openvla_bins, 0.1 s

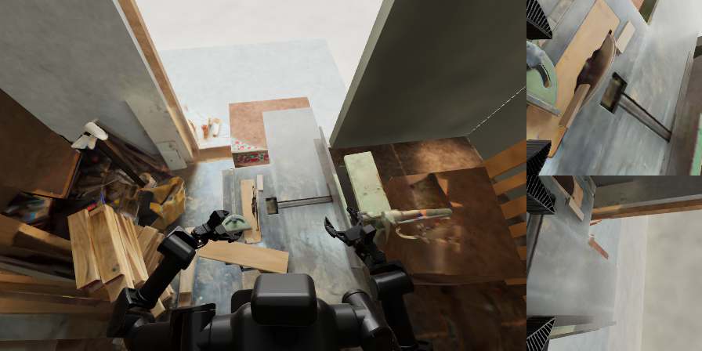R 315 158 1010, -39 -64 66, 91 -36 19, 105. L -130 223 1097, 59 -9 80, 61 69 -38, 105. Camera 1181, -1 -49 -87

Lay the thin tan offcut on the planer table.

128 128 128 128 128 128 255 132 127 131 126 133 140 255
